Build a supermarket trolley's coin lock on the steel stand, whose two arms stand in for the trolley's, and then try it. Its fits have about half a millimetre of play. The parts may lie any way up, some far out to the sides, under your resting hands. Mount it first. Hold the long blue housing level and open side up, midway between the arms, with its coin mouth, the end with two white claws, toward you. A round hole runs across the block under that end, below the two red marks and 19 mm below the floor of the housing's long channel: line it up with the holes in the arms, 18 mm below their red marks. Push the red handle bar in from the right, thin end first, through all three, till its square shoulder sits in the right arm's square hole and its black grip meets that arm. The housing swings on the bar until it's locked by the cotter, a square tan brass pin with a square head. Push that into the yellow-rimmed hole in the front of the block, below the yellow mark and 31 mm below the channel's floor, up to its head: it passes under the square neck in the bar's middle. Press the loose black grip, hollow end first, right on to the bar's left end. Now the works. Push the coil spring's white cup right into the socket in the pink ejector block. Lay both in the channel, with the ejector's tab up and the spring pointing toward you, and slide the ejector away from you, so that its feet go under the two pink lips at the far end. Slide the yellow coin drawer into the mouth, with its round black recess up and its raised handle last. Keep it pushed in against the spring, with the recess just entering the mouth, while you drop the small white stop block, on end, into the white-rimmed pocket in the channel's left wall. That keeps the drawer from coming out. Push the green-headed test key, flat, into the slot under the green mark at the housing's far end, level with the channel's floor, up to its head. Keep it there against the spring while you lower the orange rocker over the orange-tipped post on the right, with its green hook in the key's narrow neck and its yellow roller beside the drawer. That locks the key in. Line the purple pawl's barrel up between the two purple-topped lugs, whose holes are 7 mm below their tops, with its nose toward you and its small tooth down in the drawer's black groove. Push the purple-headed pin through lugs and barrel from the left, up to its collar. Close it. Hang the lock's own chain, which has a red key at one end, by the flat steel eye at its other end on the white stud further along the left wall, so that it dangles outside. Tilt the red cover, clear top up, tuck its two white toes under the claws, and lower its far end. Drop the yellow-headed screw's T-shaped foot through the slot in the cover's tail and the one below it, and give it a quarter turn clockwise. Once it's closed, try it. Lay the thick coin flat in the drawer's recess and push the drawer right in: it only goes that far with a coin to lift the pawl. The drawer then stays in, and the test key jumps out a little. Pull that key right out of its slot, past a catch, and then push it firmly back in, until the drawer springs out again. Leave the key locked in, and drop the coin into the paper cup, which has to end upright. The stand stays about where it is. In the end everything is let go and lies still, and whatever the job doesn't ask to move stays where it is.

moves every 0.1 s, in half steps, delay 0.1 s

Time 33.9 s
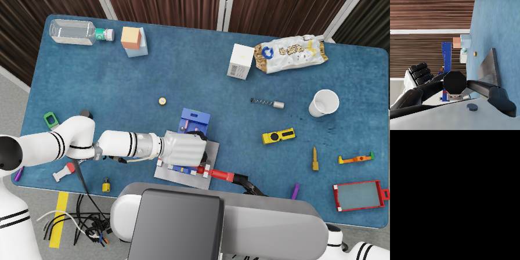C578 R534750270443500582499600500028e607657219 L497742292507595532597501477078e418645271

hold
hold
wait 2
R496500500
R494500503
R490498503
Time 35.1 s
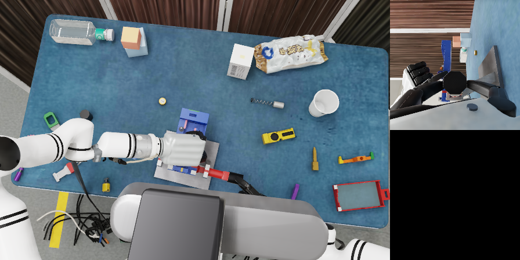C578 R531750271443500582500600500028e606659221 L497742292507595532598500479078e417645270

hold
L502500500500504502490
hold
hold
hold
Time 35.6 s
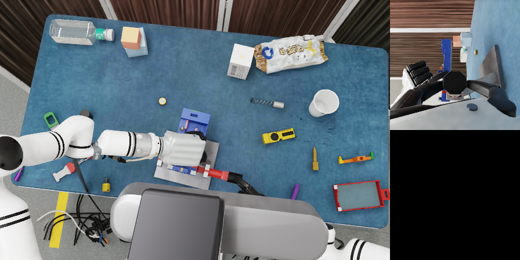C578 R531750271443500582499600500028e606660222 L497742292508595531597500476078e418646271

hold
R494500503
R490500503
R486500503 L500502500502498502490
R486500503
R484498504 L498500500500496500490
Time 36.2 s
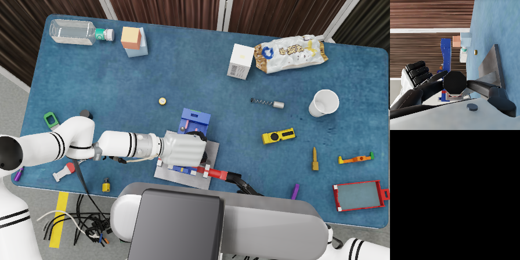C578 R529750272443500582499600500028e605661222 L497742291507594532597501477078e418646271

R484498504 L496500500500494498490
R484500504 L496500500498498498490
R484500504 L498500500498502496490
R484500504 L502498500500504498490
R486500503 L502500500500502502490
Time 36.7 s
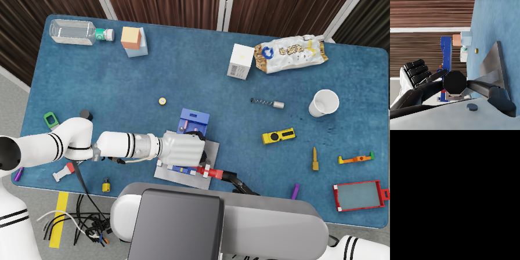C578 R527750272443500582499600500028e604663224 L497742292508594532597499477078e417646271

R490500503
R496500500
hold
hold
R494500501
R490500501
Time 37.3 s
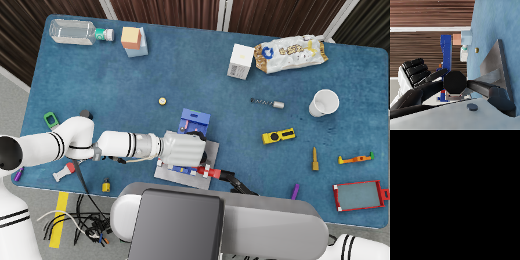C578 R525750273443500582499600500028e604664225 L497742291508594532597500476078e418646271

R490500503500502498490
R490500503 L502500500502498502490
R494500503 L500500500500496502490
L498500500498494498490
L498500500500498496490
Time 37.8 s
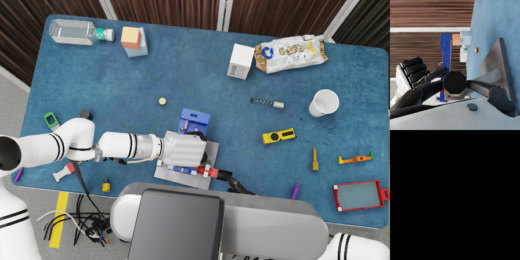C578 R524750273444500583500600500028e603665226 L497742292507594533598501478078e417645271

L500500500500502496490
L502500500500504498490
L502500500500504502490
hold
hold
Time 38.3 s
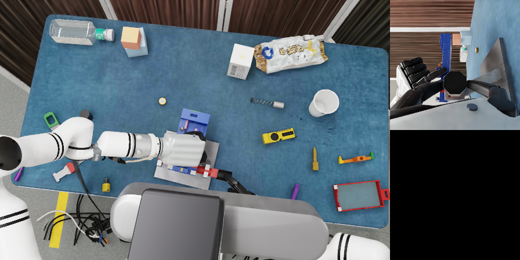C578 R524750273444500583500600500028e603665226 L497742292508594532597500477078e417646271

hold
hold
R496500500494500503490
R492500503488500503490
R492500503492500503490
R490500503 L500500500500498502490
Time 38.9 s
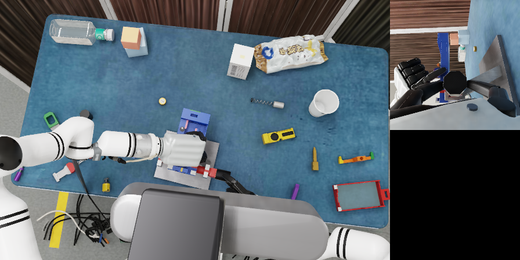C578 R522750273444503583499600495028e601663229 L497742292508594532597500476078e418646271

R494500501504500500490
R494500501508500497490 L500500500500496498490
R496500500508502499490
R498500498508502499490 L500500500498500496490
R498500498508500499490 L504500498500504498490
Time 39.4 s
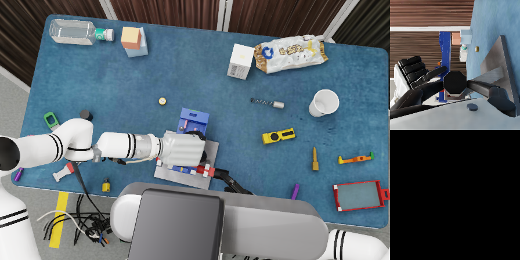C578 R521750274444499583500600501028e601667228 L497742292508594532598500478078e417646270

R498500498508500499490 L504500498500506502490
R498500498500500500490
R496500498490502503490 L500500500500500500490
R496500498490500503490
hold
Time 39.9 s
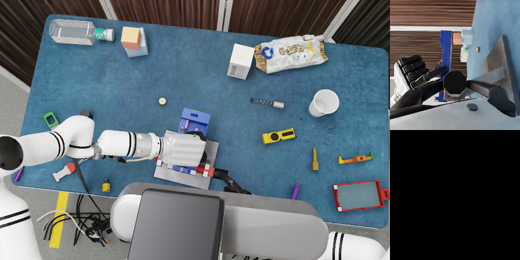C578 R521750274444500583500600500028e601668228 L497742292508594532597500476078e418646271

hold
hold
hold
R498500498500500500523
R498500498500500500523 L498500502502498500490
R511502491500500502517
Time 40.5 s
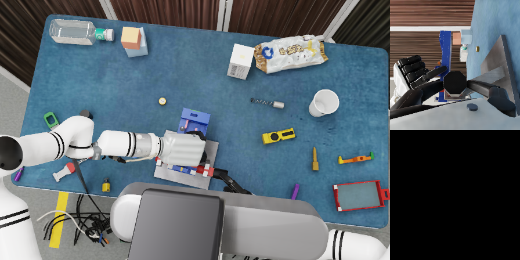C578 R520749274444500583500600500038e602667228 L497742292508594533597500476078e418646271

R525504485498502500506
R532506482
R524504483
R519504486
R512504497498500500460
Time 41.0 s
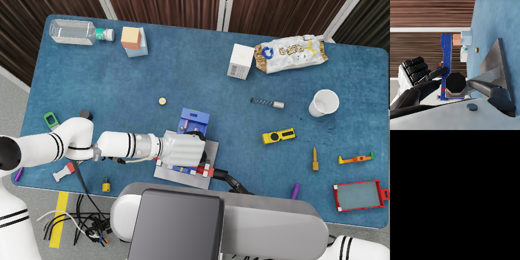C578 R525750272444500583500600500040e604665225 L497742292508594533597500477078e417646271

R509504507500500500460
R509504511500500500486
R507504509
R507502509
R506504503
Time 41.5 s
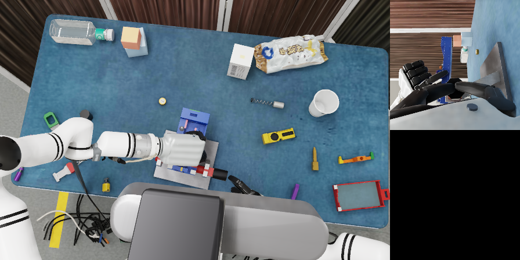C578 R526750274444499583499600500000e604663225 L497742292508594533597500477078e417646271

R504504498
R504502496
R504502496
R504504498
R504504498
R504502498
R502502496
R504502496
R504502496
R504504496
R504504496
R504504496
R504504496
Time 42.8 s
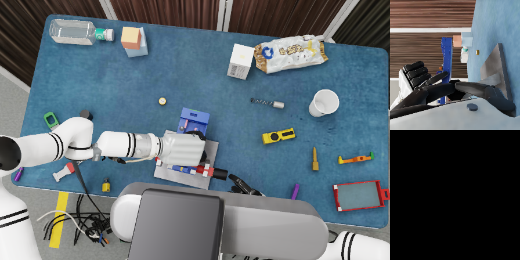C578 R526750274443499582499600500000e603662226 L497742292508594533597500477078e417646271

R504504496
R504502498
hold
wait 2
R496500502
R488500503 L500500500500498502490
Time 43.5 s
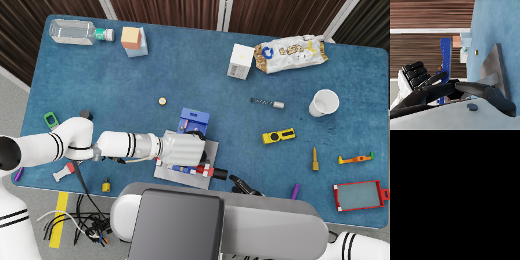C578 R527750274444500583499600500000e603663226 L497742292508594533597500477078e417646270

R490500503
R488498503 L500500498500496500490
R486500503 L498500498500496498490
R488498503 L498500498498500496490
R492496501 L500500498
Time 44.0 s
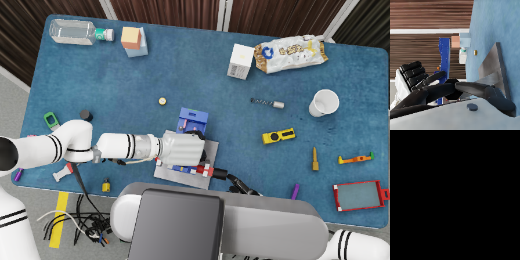C578 R525751275444501583500600499000e602664227 L496742292507594533598500479078e416646270

R494496501 L504500498500504500490
R494496501 L504500498
R494496501 L504500498
R494496501
R496498500
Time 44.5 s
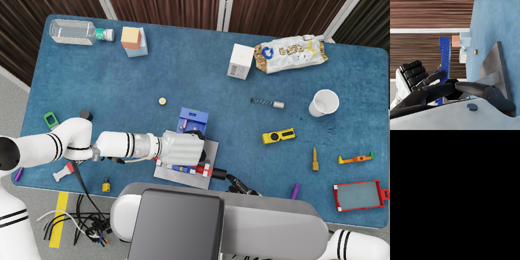C578 R524750275444500583500600499000e602664228 L496742292508594533598500478078e417646270

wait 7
R494500503 L500500500500500502490
R488500503 L500500500500500504490
R488500505 L498500500500496502490
R488500503 L496500500500494498490
R488498503 L498500500498498496490
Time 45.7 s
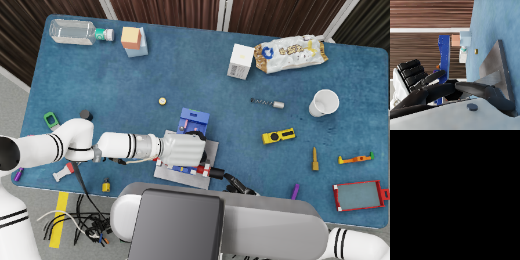C578 R523751275444501583501600499000e601665229 L497742292507594534598501478078e417646270

R490496501 L500500500498502496490
R490494499
R496498498 L502500500500502502490
hold
hold
